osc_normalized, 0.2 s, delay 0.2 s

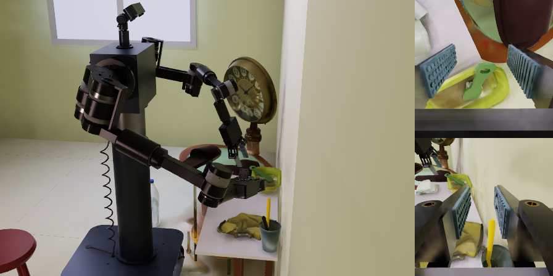R 541 -424 269, 36 90 -26, 93 -34 11, 26. L 479 121 112, 34 19 -92, 39 86 32, 56. Camera 525 -1775 909, -10 93 -34, 99 11 0

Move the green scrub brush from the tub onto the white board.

[0.000, 0.000, 0.000, 0.000, 0.000, 0.000, 0.35, 0.169, -0.087, 0.039, -0.225, -0.008, -0.193, -0.37]
